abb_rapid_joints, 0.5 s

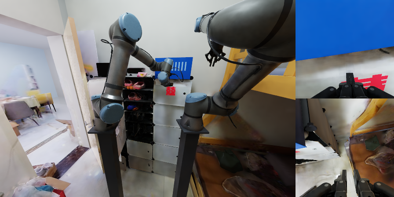R joints -106 -51 -107 -94 89 5, 224 -518 427, 31 -13 -94, -37 -93 0, 16. L joints -139 -108 -96 -180 -116 -189, 422 -215 224, 87 -36 -35, -39 -92 -3, 0. Camera -562 6 387, 95 0 -30, 0 -100 0
T_ROB_R: MoveAbsJ [-106.3,-50.6,-107.5,-93.5,89.0,4.9], vmax, fine, tool0;
T_ROB_R: g_MoveTo 16.1;
T_ROB_L: MoveAbsJ [-139.1,-108.4,-96.4,-179.7,-115.7,-189.2], vmax, fine, tool0;
T_ROB_L: g_MoveTo 0.0;

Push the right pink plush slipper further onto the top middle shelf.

T_ROB_R: g_MoveTo 15.9;
T_ROB_L: MoveAbsJ [-138.9,-109.1,-95.8,-179.1,-115.7,-190.1], vmax, fine, tool0;
T_ROB_L: g_MoveTo 0.3;
